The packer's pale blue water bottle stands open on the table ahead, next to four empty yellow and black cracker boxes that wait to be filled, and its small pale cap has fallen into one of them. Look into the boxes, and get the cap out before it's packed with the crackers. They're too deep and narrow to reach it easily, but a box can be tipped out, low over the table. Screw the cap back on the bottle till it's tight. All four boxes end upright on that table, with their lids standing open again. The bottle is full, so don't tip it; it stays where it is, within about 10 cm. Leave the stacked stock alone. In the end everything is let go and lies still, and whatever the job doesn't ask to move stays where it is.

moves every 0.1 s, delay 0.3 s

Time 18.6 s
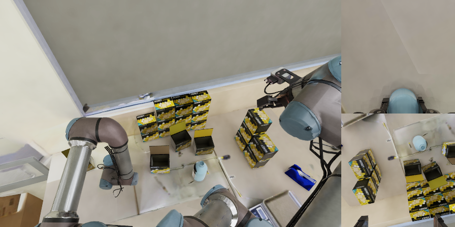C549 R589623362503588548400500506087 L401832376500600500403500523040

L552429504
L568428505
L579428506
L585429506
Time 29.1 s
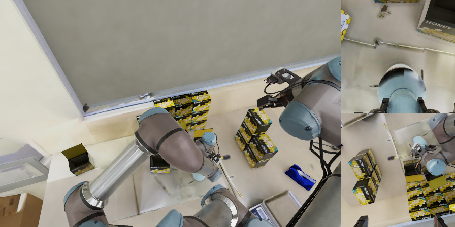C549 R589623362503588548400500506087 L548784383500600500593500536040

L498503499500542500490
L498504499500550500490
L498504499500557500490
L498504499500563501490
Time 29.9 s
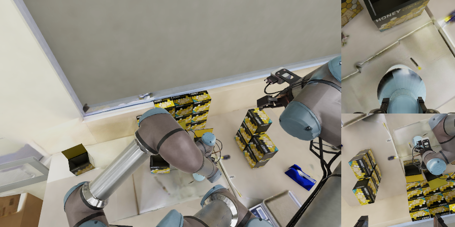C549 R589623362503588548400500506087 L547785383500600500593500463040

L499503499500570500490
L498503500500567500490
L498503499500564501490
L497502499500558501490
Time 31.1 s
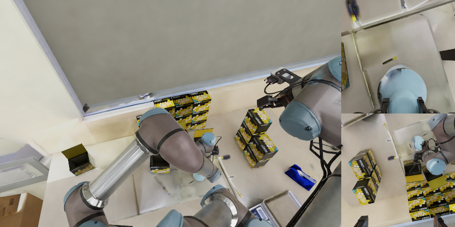C549 R589623362503588548400500506087 L548786383500600500491500400040

L500499500
hold
hold
hold
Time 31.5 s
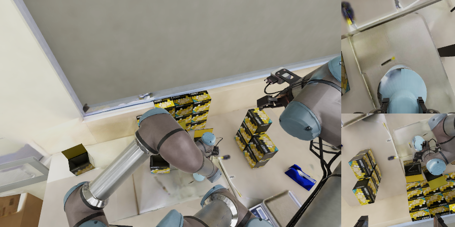C549 R589623362503588548400500506087 L548786383500600500488500401040

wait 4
L500500500500502500490
L500500500500504500490
L500501500500512500490
L500502500500519500490
L500503500500532500490
L500503500500541500490
L500504500500549500490
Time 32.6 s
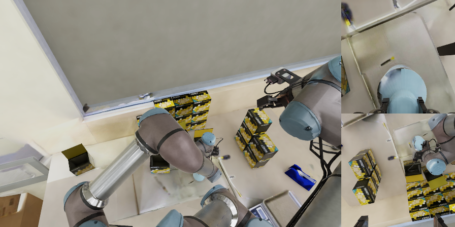C549 R589623362503588548400500506087 L548786383500600500485500401040

L500505500500554500490
L500505500500556500490
L499505500500557501490
L499505499500557501490
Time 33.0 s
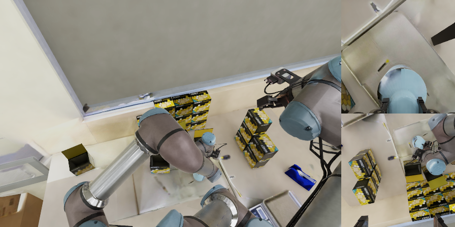C549 R589623362503588548400500506087 L548786383500600500459500409040

L498505499500558501490
L498505499500558501490
L498505499500558501490
L498505499500561501490
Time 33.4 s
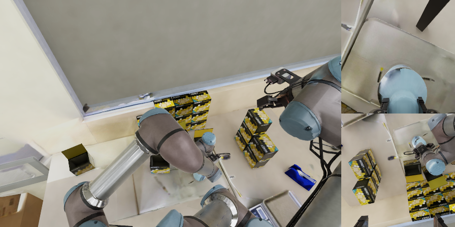C549 R589623362503588548400500506087 L548786384501600500418501442040

L498505499500576501490
L498505499500584501490
L498505499500582501490
L498506498499570501490
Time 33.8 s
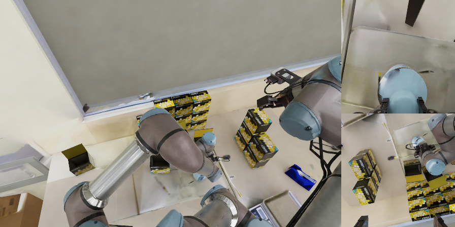C549 R589623362503588548400500506087 L548786384500600500408501460040

L498506498499558501490
L498506498499539501490
L498505498499524501490
L498505498500513500490
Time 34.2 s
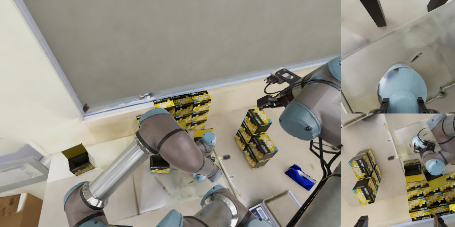C549 R589623362503588548400500506087 L548786384500600501405500530040

L497505498500506500490
L500500500500500500490
L500500500500500500490
L500499500
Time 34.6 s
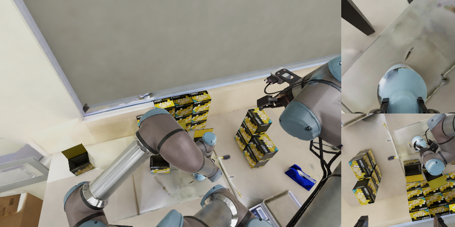C549 R589623362503588548400500506087 L548786384500600500416500554040

L500498500
L500497500
L500498500
L501498500
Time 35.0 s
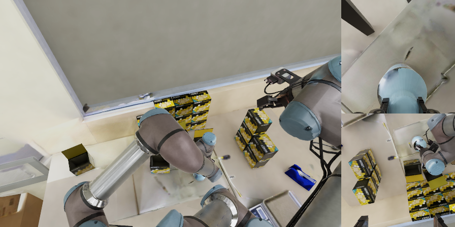C549 R589623362503588548400500506087 L548786384501600500416500554040

hold
hold
hold
L500501500500500500525
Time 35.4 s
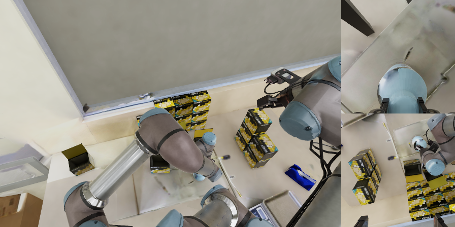C549 R589623362503588548400500506087 L548786384500600500416500554040

L500502500500500500525
L500501500500500500525
L500501500500500500525
L500492500500500500525
L500484500500500500511
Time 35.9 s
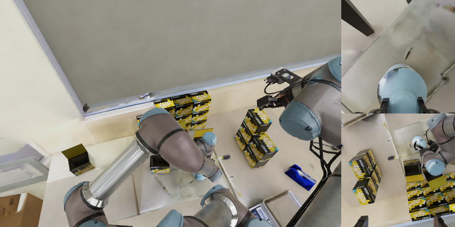C549 R589623362503588548400500506087 L548786384500600500416500554040

L500466500
L500450500
L499439500
L499433500
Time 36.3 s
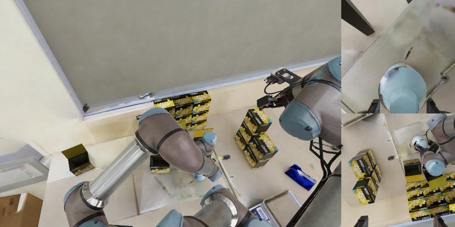C549 R589623362503588548400500506087 L549784384501600500416500554065

L499442500
L499451499
L499468499
L499480499
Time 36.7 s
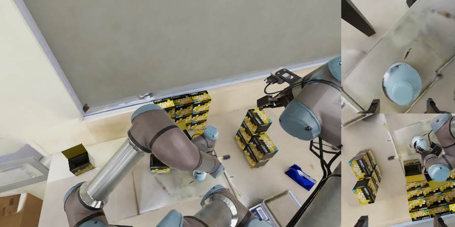C549 R589623362503588548400500506087 L549771384501600500416500554065

L499490500
L499495500
L499498500
hold
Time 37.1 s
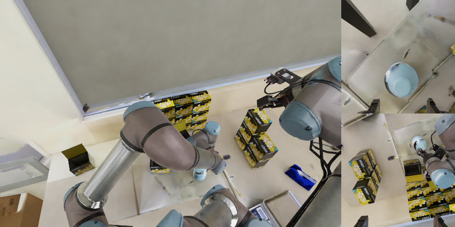C549 R589623362503588548400500506087 L549762384501600501416500554065

hold
hold
hold
hold
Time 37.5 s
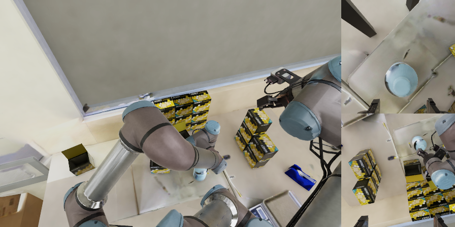C549 R589623362503588548400500506087 L549760384501600500416500554065

hold
hold
hold
hold
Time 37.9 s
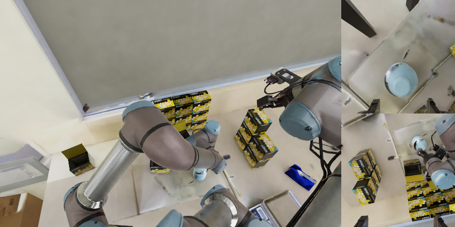C549 R589623362503588548400500506087 L549760384500600500416500554065

hold
hold
hold
hold
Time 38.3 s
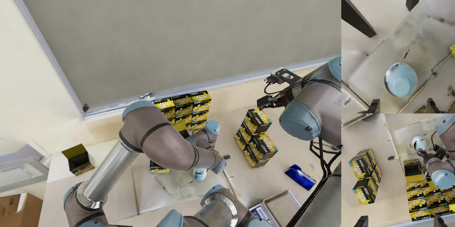C549 R589623362503588548400500506087 L549760384500600500416500554065

hold
